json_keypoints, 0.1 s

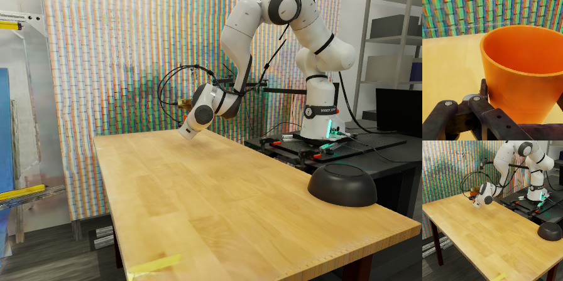R 463 -341 67, -23 -93 -30, -97 24 0, 67. Camera 951 869 319, -43 -87 -24, -90 44 0
{"arm": {"points": [490.6, -229.7, 102.7, 505.7, -351.4, 67.1, 420.8, -330.5, 66.8]}}

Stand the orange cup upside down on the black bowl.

{"arm": {"points": [484.2, -196.8, 119.9, 488.6, -315.3, 89.7, 442.8, -304.9, 80.2]}}
